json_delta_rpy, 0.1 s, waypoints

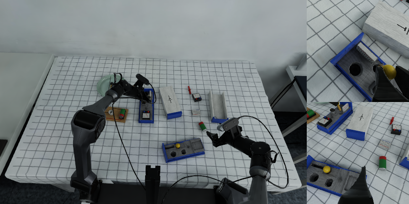R 237 -246 170, 66 43 -62, 55 -84 0, 70. L 462 76 89, 35 -49 -79, -69 -71 14, 21. Camera -133 21 928, 55 2 -83, 5 -100 1

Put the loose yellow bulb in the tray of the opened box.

{"right": {"position": {"x": 0.2, "y": 0.8, "z": 0.5}, "rotation": {"roll": -0.1, "pitch": 0.0, "yaw": 0.0}}, "left": {"position": {"x": -0.5, "y": -0.9, "z": -10.8}, "rotation": {"roll": 0.1, "pitch": -0.1, "yaw": -0.2}, "grip": 0.15}}
